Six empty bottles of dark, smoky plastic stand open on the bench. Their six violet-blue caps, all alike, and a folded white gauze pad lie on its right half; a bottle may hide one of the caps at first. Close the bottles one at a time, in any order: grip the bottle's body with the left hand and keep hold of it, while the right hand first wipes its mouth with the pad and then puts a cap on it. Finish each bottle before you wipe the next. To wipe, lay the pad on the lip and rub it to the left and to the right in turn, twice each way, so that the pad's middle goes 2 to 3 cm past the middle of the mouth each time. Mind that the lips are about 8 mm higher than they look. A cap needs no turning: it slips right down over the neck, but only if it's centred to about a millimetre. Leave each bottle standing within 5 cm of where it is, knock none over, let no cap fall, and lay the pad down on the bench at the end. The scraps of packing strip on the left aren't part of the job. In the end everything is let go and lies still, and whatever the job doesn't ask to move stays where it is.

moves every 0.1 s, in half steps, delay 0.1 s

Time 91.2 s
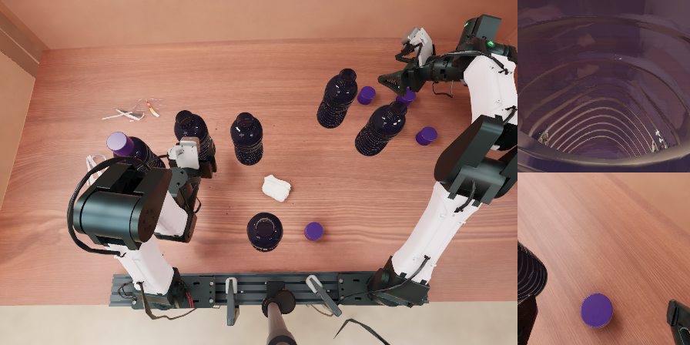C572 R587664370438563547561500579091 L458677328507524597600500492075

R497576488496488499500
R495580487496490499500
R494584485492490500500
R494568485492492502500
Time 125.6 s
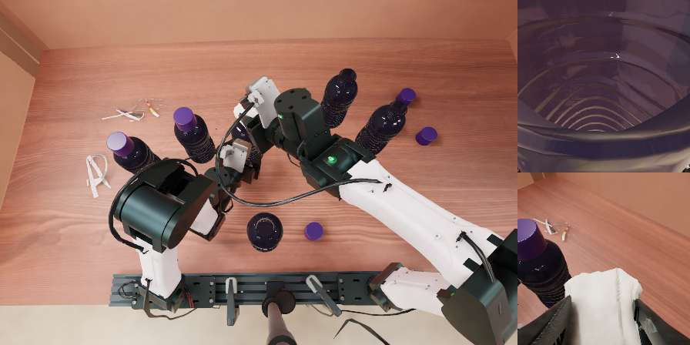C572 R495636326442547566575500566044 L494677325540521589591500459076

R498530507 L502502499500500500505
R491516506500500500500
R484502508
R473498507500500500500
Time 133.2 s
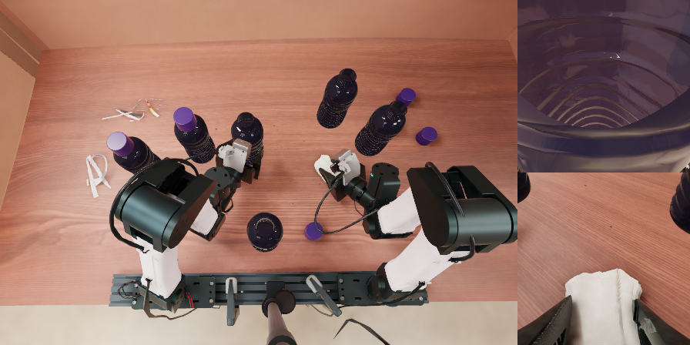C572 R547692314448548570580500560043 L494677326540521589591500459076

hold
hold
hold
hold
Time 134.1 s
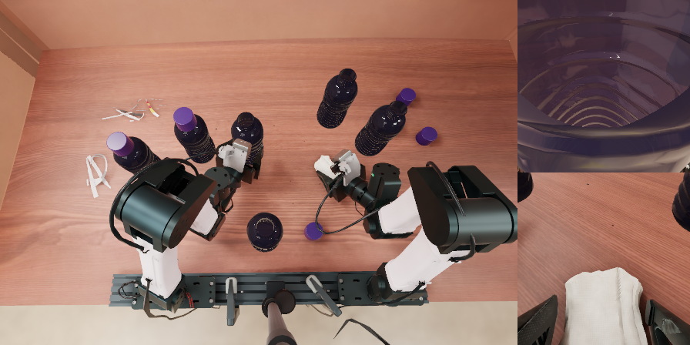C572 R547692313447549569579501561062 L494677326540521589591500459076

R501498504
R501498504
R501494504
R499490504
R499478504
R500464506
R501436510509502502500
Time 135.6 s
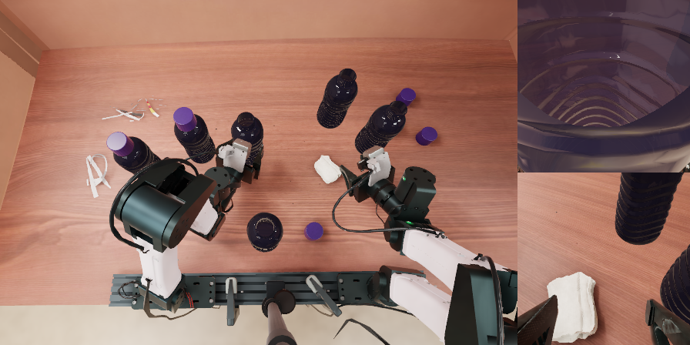C572 R563675310462547580591500542062 L494677326540521589591500459076

R566502485496532499500
R570502492496532499500
R577510494492536500500
R567508497494532500500
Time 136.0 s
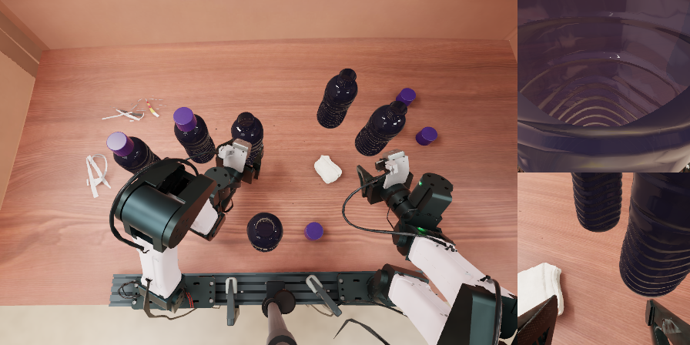C572 R575676308477550584597501525062 L494677326540521589591500459076

R571500504493532498500
R581498510491534498500
R576490515495532497500
R579484525495534497500
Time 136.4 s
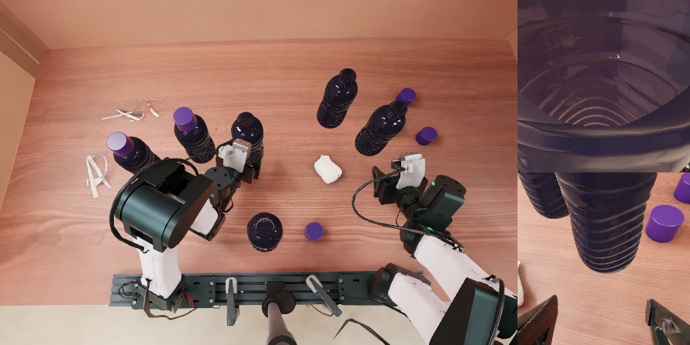C572 R586677308491554584600501509062 L494677326540521589591500459076

R584486528493536498500
R577486527493534498500
R579484535495536497500
R581484541494538500500
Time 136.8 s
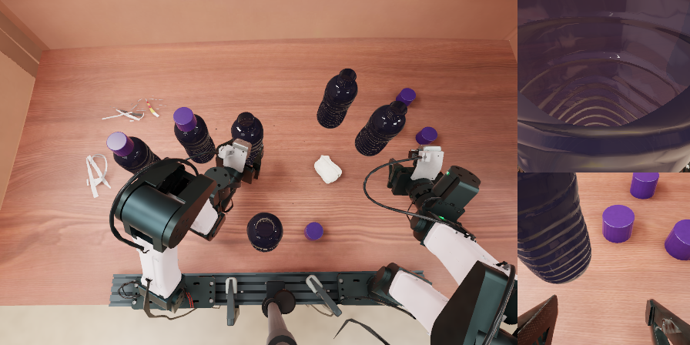C572 R597677312504558581600501494062 L494677326540521589591500459076

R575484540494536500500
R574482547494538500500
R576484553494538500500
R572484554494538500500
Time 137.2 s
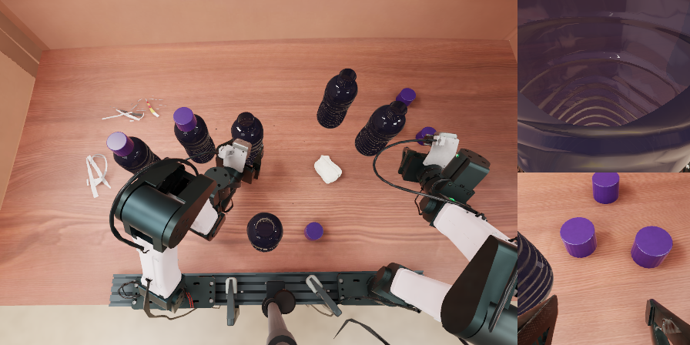C572 R606676318515562577598501480062 L494677326540521589591500459076

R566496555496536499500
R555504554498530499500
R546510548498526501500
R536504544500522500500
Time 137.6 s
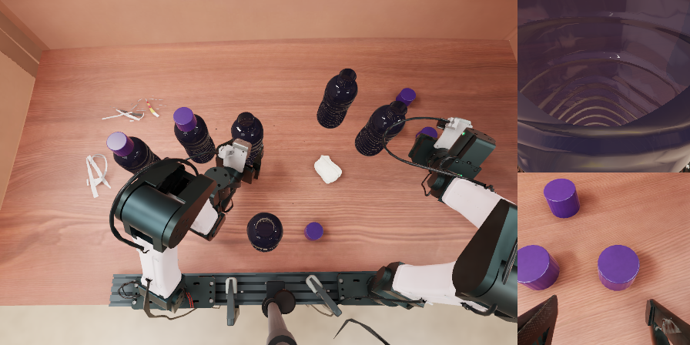C572 R617679326526566570593501464062 L494677326540521589591500459076

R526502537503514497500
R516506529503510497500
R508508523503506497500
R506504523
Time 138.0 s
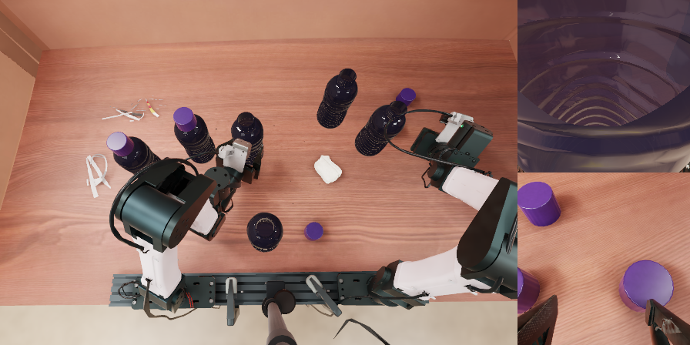C572 R620682330530567568591501459062 L494677326540521589591500459076

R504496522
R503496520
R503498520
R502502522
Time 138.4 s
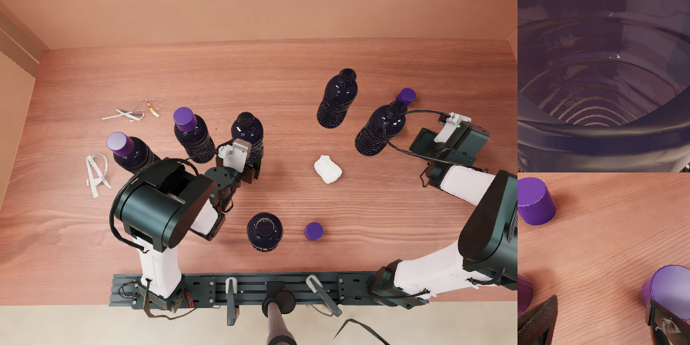C572 R621684331530566568591501459062 L494677326540521589591500459076

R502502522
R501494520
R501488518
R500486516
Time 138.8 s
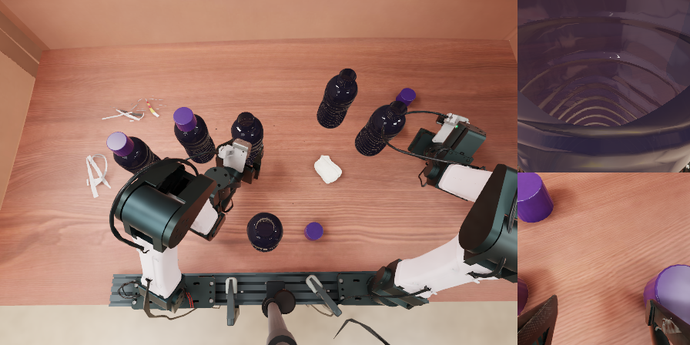C572 R621686331530567568591501459062 L494677326540521589591500459076

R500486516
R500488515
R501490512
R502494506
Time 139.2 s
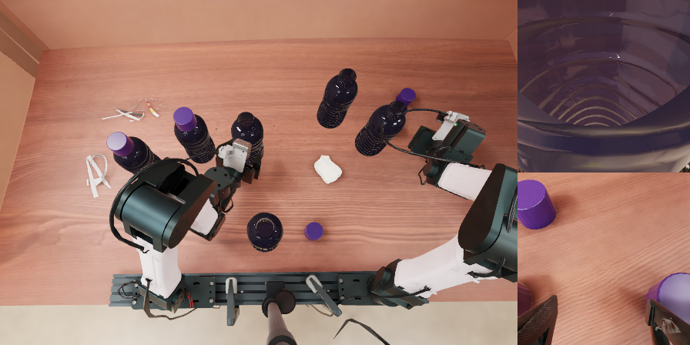C572 R621685333531565569591500458062 L494677326540521589591500459076

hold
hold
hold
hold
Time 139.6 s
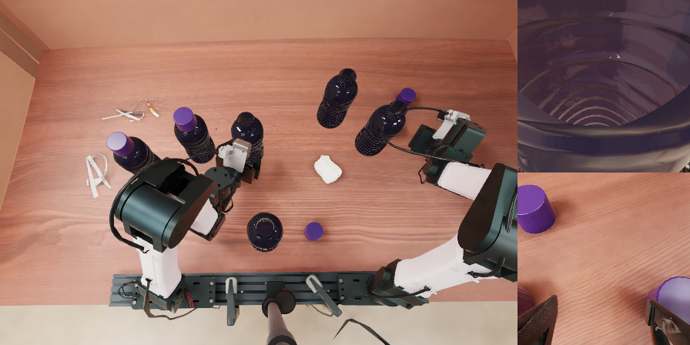C572 R621684333532565569591500458062 L494677326540521589591500459076

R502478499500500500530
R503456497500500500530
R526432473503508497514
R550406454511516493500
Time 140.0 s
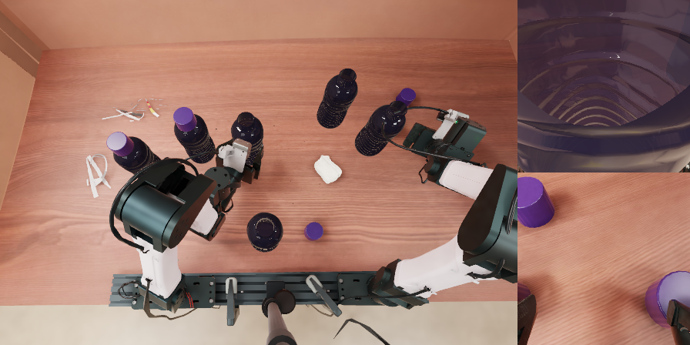C572 R620683332531568567591500457091 L494677326540521589591500459076

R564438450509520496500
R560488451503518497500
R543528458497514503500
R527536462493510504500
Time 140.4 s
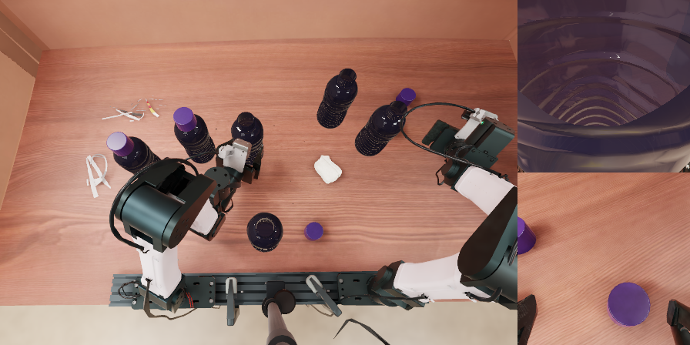C572 R630673328539562568586500450091 L494677326540521589591500459076

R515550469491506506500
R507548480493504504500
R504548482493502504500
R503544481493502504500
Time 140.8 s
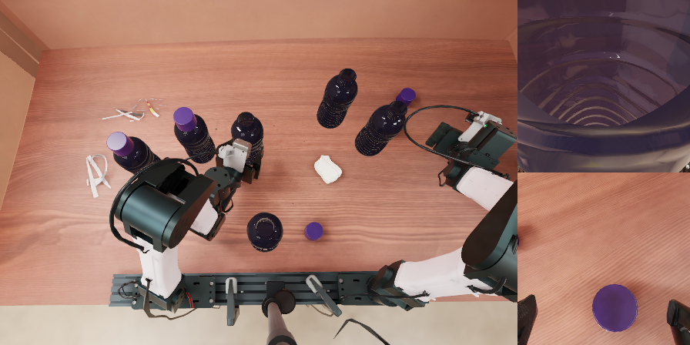C572 R633677328541562566585500447091 L494677326540521589591500459076

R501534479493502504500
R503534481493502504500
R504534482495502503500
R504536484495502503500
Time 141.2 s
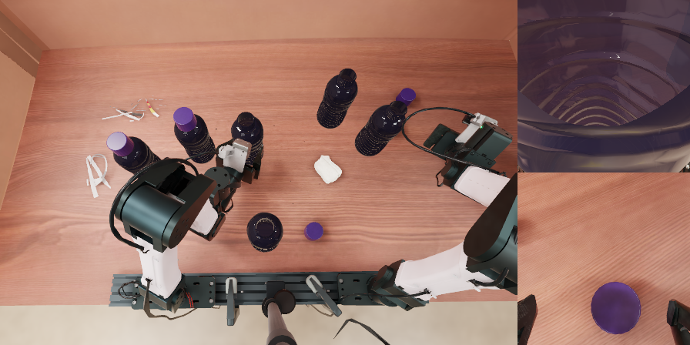C572 R633680328541563566585500447091 L494677326540521589591500459076

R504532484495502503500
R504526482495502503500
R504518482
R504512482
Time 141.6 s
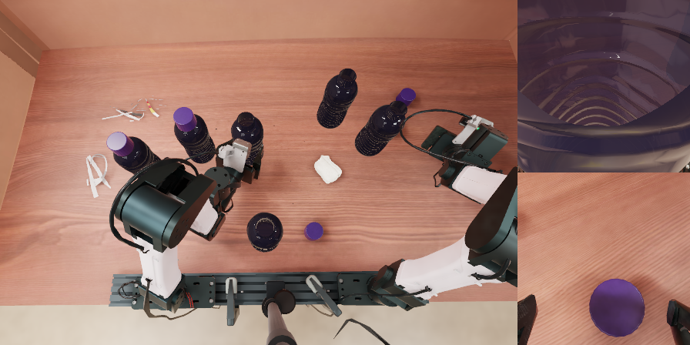C572 R633683328540564565585500447091 L494677326540521589591500459076

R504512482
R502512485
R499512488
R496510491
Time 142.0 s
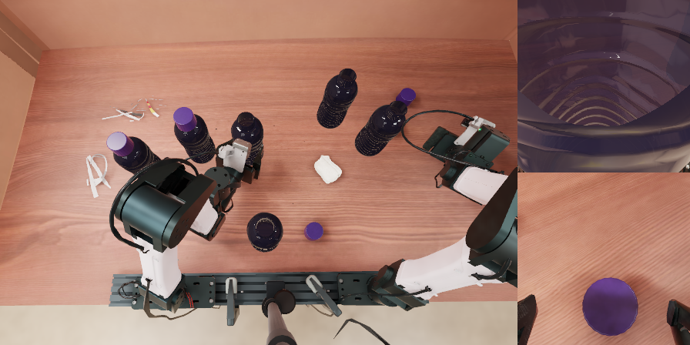C572 R634683327541565564584500446091 L494677326540521589591500459076

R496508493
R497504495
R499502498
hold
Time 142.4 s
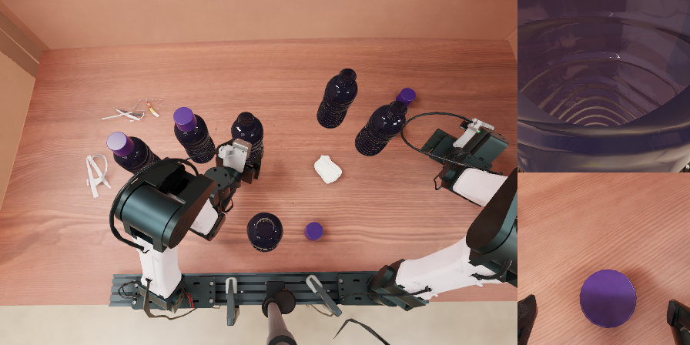C572 R634684326541565564584500446091 L494677326540521589591500459076

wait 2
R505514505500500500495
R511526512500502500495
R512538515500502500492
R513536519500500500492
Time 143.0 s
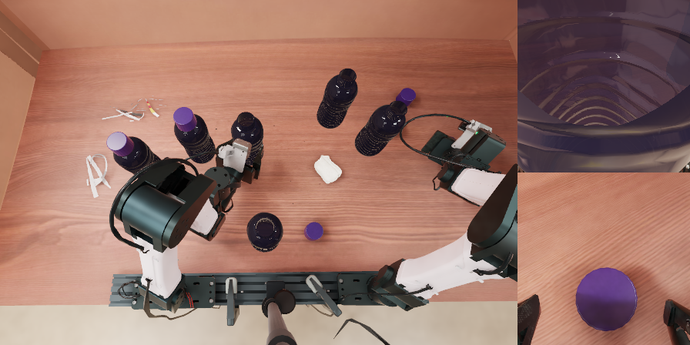C572 R634689326540566563584500446084 L494677326540521589591500459076

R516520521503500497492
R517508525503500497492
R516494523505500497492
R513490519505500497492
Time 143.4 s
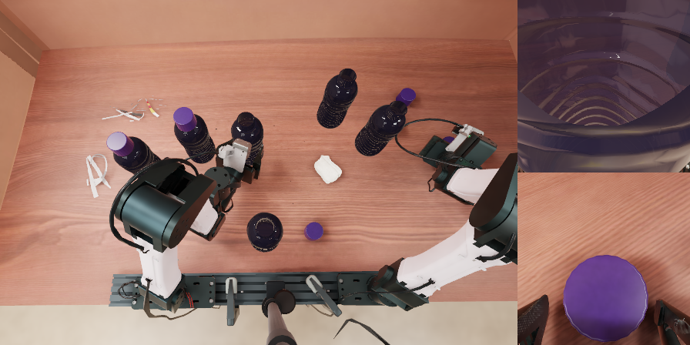C572 R635694327540567562584500446072 L494677326540521589591500459076

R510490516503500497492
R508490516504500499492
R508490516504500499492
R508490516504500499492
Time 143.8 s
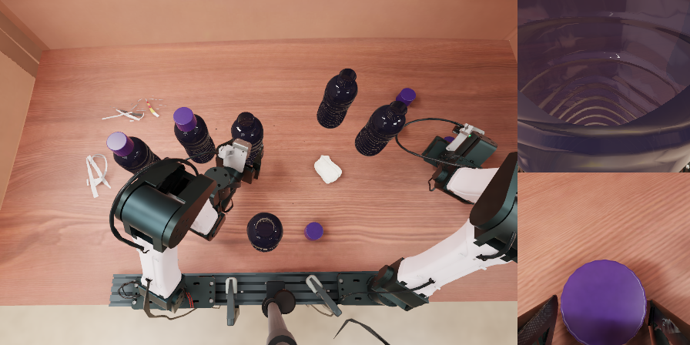C572 R636694327541567563584499446059 L494677326540521589591500459076

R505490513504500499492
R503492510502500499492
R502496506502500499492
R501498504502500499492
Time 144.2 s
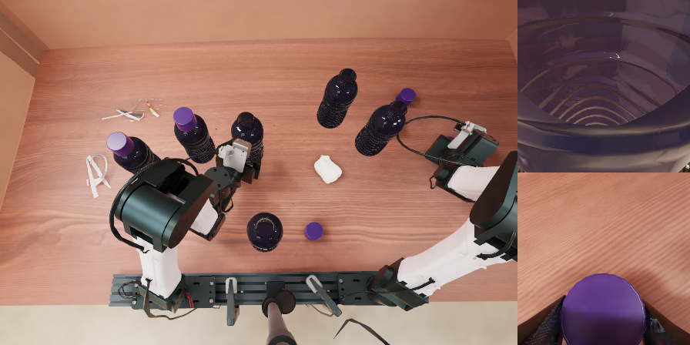C572 R637692329541565563584499446046 L494677326540521589591500459076

R498500501500500500492
R498500501500500500492
R498476501500500500495
R500450500500500500506
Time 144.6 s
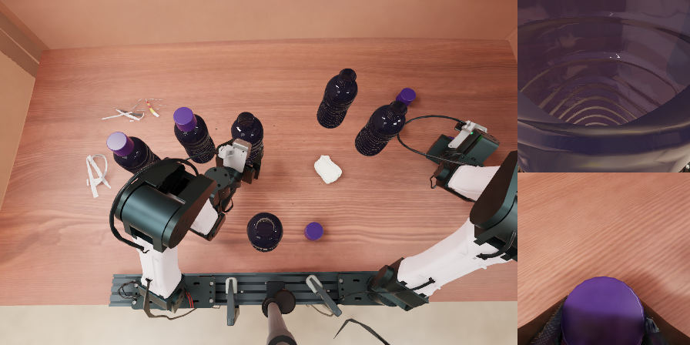C572 R637692329541565563584499446045 L494677326540521589591500459076

R483408492500496500500
R472370487504492499500
R458366488511486495500
R445388487511480493500
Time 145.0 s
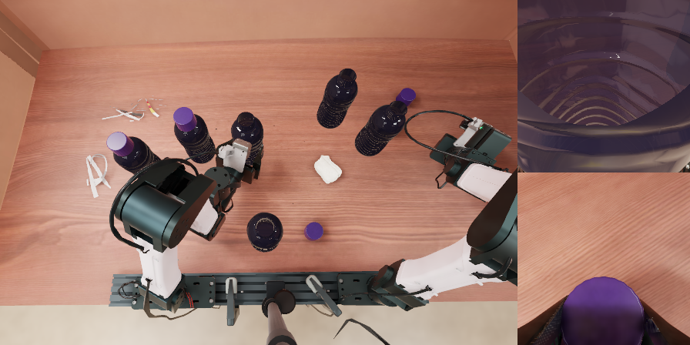C572 R634683325538570560585500447045 L494677326540521589591500459076

R426426478503474497500
R434464476499478498500
R428476471498476499500
R420482463496474501500
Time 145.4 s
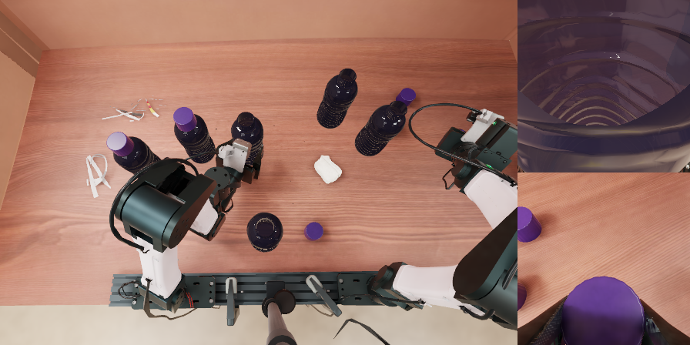C572 R626669323533568566589500455045 L494677326540521589591500459076

R408476458496470501500
R430476469499476498500
R426480470499474498500
R418488463496472499500
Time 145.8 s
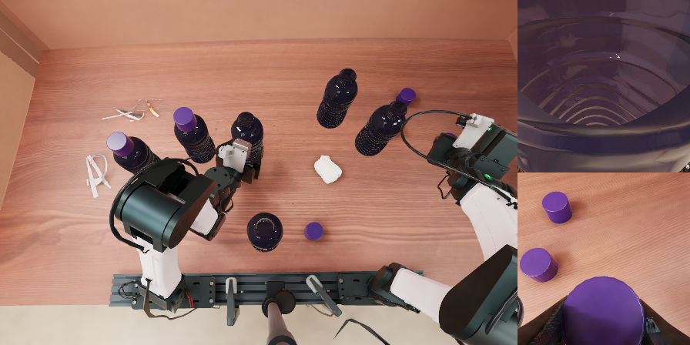C572 R615665318525569568593501465045 L494677326540521589591500459076

R406486458496468499500
R428486471499474498500
R427488474499474498500
R416494470496472501500
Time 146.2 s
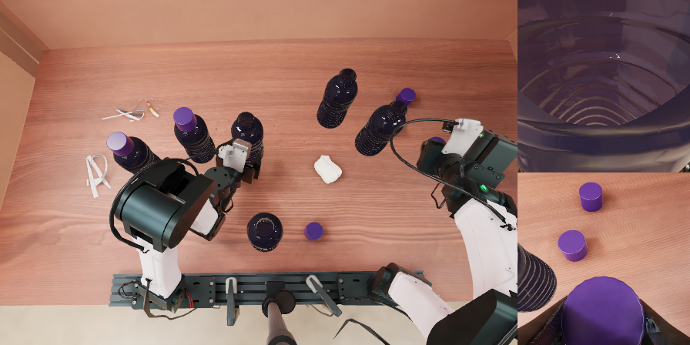C572 R605661314517569570597500476045 L494677326540521589591500459076

R405490467496468501500
R427492475500474500500
R427492480499474498500
R418496480498472499500
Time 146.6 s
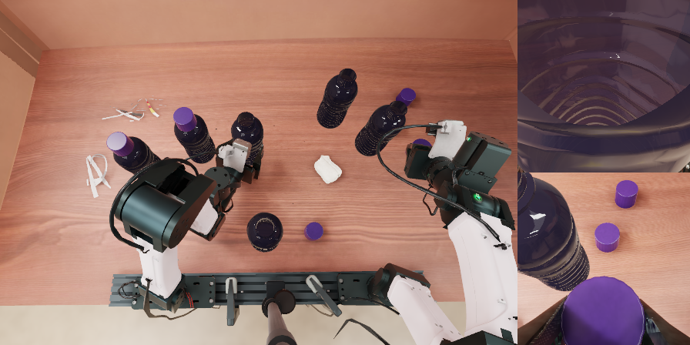C572 R593657311507570571599501489045 L494677326540521589591500459076

R408490479498468499500
R433492482501476498500
R435486488501476498500
R426482492501474498500
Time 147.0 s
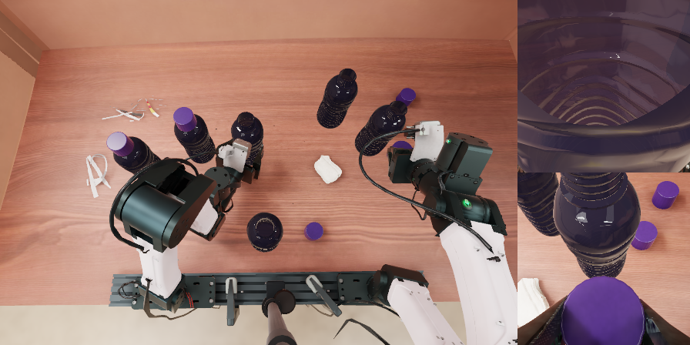C572 R580655310497571571600501504045 L494677326540521589591500459076

R414476496503470497500
R440468501508480498500
R441462503510482497500
R433460503508480500500
